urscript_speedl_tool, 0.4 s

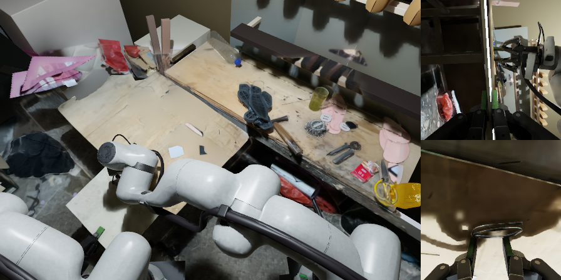R -290 1033 443, 13 95 27, -90 0 44, 35. L -455 1068 184, 50 -4 86, -3 -100 -3, 4. Camera 1046, -2 88 48, 100 2 0

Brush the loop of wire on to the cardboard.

speedl(in_tool([0.064, -0.001, -0.005, 0.00, 0.08, -0.01]), a=5) # right
rq_move(150) # right
speedl(in_tool([0.000, 0.000, 0.000, 0.00, 0.00, 0.00]), a=5) # left
rq_move(255) # left
